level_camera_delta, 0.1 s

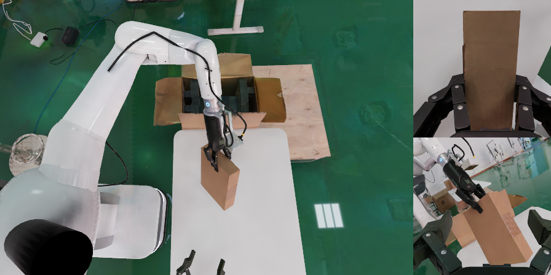R 8 747 -120, 36 -4 93, 87 39 -31, 95. L 58 856 166, 15 76 -63, -80 -29 -53, 46. Camera 1122, 0 95 31, 100 0 0

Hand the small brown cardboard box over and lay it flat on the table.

R484531503511507517500 L497506480478481506457
